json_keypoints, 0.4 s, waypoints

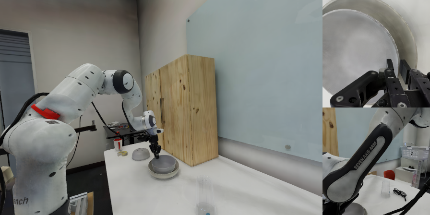R 528 392 88, 8 -16 -98, -16 97 -17, 17. Camera 153 -476 498, 45 89 -5, 89 -45 -6
{"arm": {"points": [518.6, 411.5, 205.7, 531.4, 374.5, 90.7, 525.4, 410.3, 84.4]}}

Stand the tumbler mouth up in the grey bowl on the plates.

{"arm": {"points": [531.9, 394.4, 290.6, 535.3, 345.0, 179.1, 521.8, 385.5, 169.3]}}
